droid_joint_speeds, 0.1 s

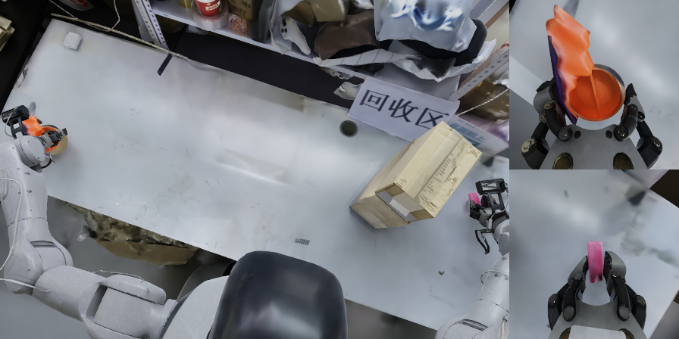R joints -34 -33 50 -44 -43 -42 37, 545 -570 63, 56 13 -82, 40 -91 13, 27. L joints 91 -28 -108 -56 24 3 -51, 321 793 70, 38 35 -86, 68 -73 0, 102. Camera 183 45 1206, 21 7 -98, 31 -95 0

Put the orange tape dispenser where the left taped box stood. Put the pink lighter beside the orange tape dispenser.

[0.00, -0.01, 0.00, 0.01, 0.00, 0.00, 0.00, 0.94, -0.02, 0.00, 0.02, 0.02, 0.00, -0.01, 0.01, 0.40]
